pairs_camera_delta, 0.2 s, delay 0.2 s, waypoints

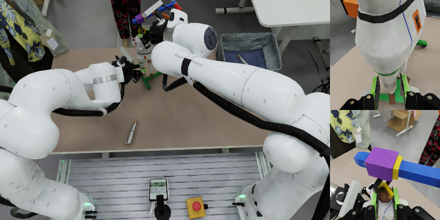R -86 -302 1000, -66 -26 70, 64 -69 34, 25. L -113 -199 1198, 68 -29 67, 64 68 -35, 37. Camera 1093, -1 -45 -89

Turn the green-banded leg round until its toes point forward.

R: position x=+0 y=-1 z=+0 rotation rx=-0.1 ry=-0.1 rz=+0.6 grip=-25 | L: position x=+2 y=-2 z=+2 rotation rx=+0.4 ry=+3.6 rz=+6.6 grip=-1
